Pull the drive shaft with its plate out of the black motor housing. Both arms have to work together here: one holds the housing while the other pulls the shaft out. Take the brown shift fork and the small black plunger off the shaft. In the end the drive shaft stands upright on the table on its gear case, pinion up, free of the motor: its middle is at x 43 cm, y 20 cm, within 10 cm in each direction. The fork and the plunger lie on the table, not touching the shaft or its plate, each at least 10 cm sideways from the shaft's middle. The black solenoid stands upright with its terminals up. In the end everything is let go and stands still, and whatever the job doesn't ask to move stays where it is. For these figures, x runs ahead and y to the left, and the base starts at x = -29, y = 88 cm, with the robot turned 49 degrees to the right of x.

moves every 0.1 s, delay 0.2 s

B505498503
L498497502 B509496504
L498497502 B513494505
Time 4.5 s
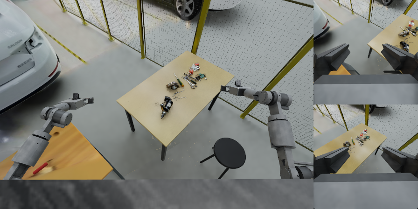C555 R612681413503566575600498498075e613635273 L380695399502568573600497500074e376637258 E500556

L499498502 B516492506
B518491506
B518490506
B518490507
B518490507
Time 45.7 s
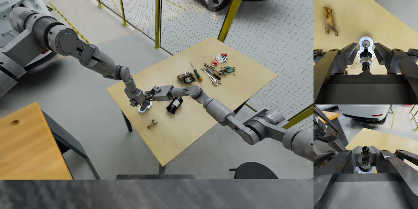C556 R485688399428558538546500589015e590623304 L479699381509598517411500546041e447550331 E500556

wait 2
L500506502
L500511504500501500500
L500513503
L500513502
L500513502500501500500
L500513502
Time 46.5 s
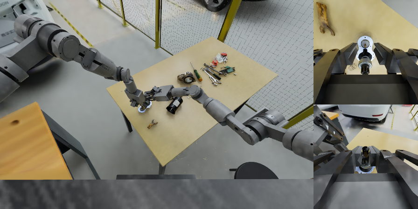C556 R485688399428558538546500589015e590623304 L479702383509598517412500547041e446554331 E500556

L501512501
L501510500
L500508500e495509501
L500507501e494508502
L500504501500500500460
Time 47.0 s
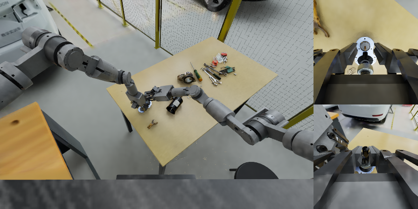C556 R485688399428558538546500589015e590623304 L479708384509598517412500548041e446561330 E500556

L499502500500500500460
L500501500500500500472
L498500502500499500477
L499498500500500500477
L500499500500500500477
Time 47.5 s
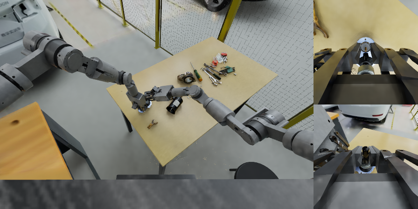C556 R485688399428558538546500589015e590623304 L479709384509598517413500548023e445562331 E500556

L500494500
L500489500
L500486502
L500486501
L500486500
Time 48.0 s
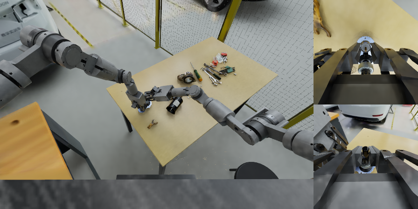C556 R485688399427558538546500589015e590623304 L479706384509598517412500548023e445559331 E500556

L500487500
L500487499
L499487498
L499492500
L500498501
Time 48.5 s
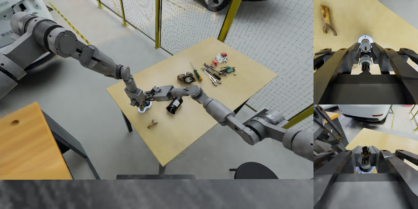C556 R485688399427558538546500589015e590623304 L479699383509598517412500548023e445551332 E500556

hold
hold
L504501497
L509502493
L511502491
L511502492501500499490
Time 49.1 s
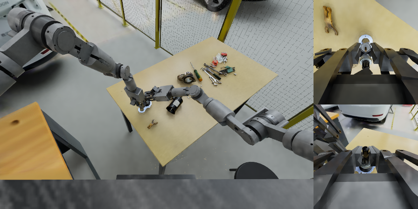C556 R485688399427558538546500589015e590623304 L479698382509598517412500548023e445549332 E500556

L511502493504500497490
L510503492507500496490
L510503492508500496490
L511502493508500496490
L511502493508500496490
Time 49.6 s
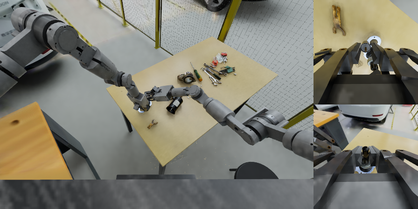C556 R485688399427558538546500589015e590623304 L485699378513596524412500548023e448548330 E500556

L511502492508500496490
R500500500500500500540 L511502492507500496490
R500500500500500500540 L511502492507501496490
R503496498500500500540 L510502492508500496490
R506491496500500500523 L510502492508500496490
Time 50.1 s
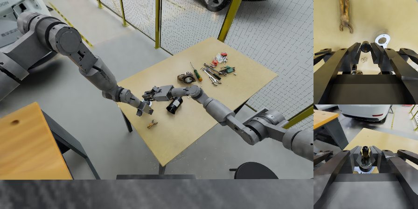C556 R485689399428558538546500589029e590623303 L491699374521590538412500548024e450549328 E500556

R507490496500500500509 L511503492508500496490
R507490496 L511503492507500496490
R507490496 L511503491507501496490e500518498
R507491496 L510502492508500496490e497521499
R508491497 L509503491507499495490
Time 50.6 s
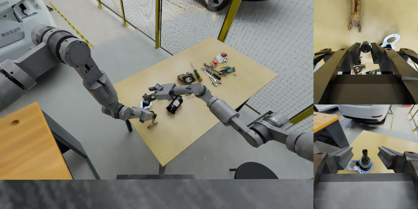C556 R488683398427557538547500588060e595625302 L498700370528582551412499548024e454555325 E500556

R508490497 L510503491507500496490
R507490496 L511503491508500496490
R507490496 L511503491508500496490e491530499
R504495498 L510504491507500496490e484532502
L508504491507499495490
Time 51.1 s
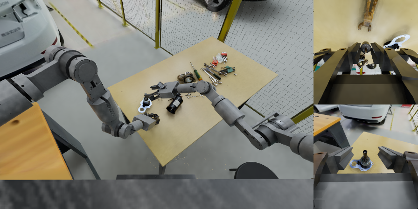C556 R491677396427557538547500588060e599627301 L503701365534571562412499548024e455566321 E500556

L509503491508500496490
L511503490507500496490e491532492
L511503490507500496490e485535494
L508505490507499495490
L509504490507500496490
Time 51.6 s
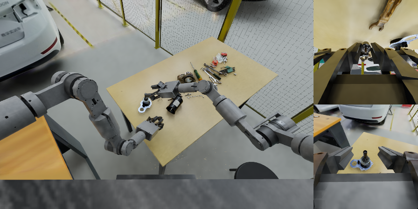C556 R492676395427557538546500589060e600627300 L509702361539558572412499548024e451582318 E500556

L510504490507501496490e491532484
L510503491508500496490e486535484
L508504490507499496490
L508505491507500496490
L510505489507501496490e491532473
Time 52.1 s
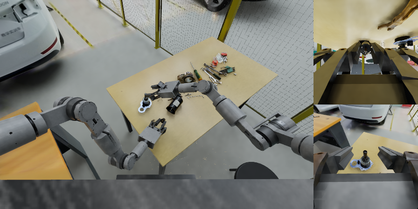C556 R492676395427557538546500589060e600627300 L514703357542543580412499547024e447599310 E500556

L507509492504500497490e487529478
L504514493501499498490
L502511497
L500510497
L500509499e489513492
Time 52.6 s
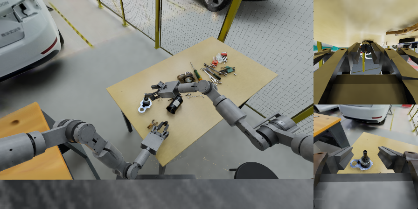C556 R492676395427557538546500589060e600627300 L518706354544534583412500547024e444612298 E500556

L500508499e487513493
L497505497500500500523
L497502495500500500523
L498500496500500500521
L497500496500500500506
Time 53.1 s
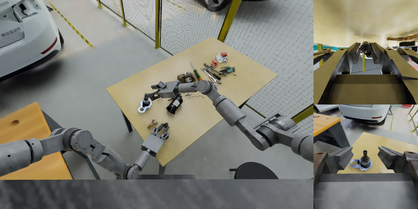C556 R492676395427557538546500589060e600627300 L518709353544534583412500547033e441616294 E500556

L498496498e490503505
L499492499e488502508
L499493500
L500493500
L500492500
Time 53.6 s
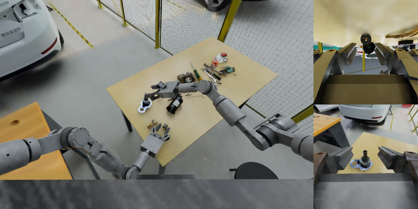C556 R492676395427557538546500589060e600627300 L517707351544534583412500547045e438616296 E500556

L500493500
L500494501e491502505
L499495501e489504504
L498497500
L500496500
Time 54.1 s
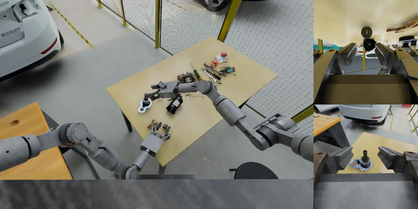C556 R492676395427557538546500589060e600627300 L518703351544534583412500547045e436615300 E500556

L500497499
L500497500
L500497500e492503502
L500497500e491504501
L499498500
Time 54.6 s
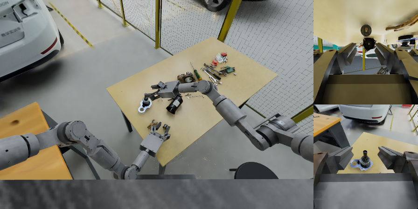C556 R492676395427557538546500589060e600627300 L517701351544534583412500547045e435615301 E500556

L499498500
L499497500
L500496500
L500496500
L500497500e492504501
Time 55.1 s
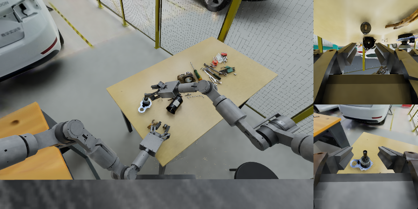C556 R492676395427557538546500589060e600627300 L517700351544534583412500547045e432615302 E500556

L500497500e491505500
hold
hold
hold
hold
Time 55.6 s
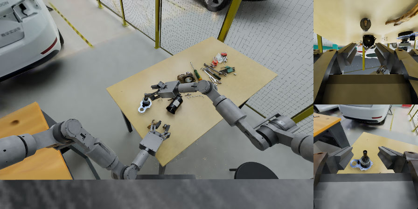C556 R492676395427557538546500589060e600627300 L517698351544534583412500547045e430616302 E500556

hold
B500497505
B499495511
B499493516
B498492519
B497492521
B497492521
B497492521
